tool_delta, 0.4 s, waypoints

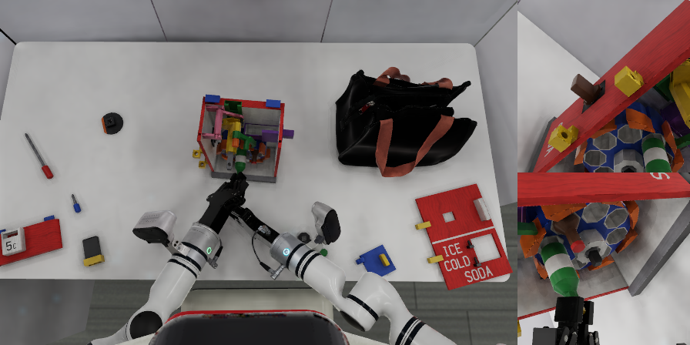R -57 811 127, -70 45 55, 27 88 -38, 23. L -45 753 183, 41 37 84, 72 -69 -5, 10. Camera 866, 0 97 25, 100 0 0

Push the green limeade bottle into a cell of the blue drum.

R500500500500500500501 L502502505500500500490
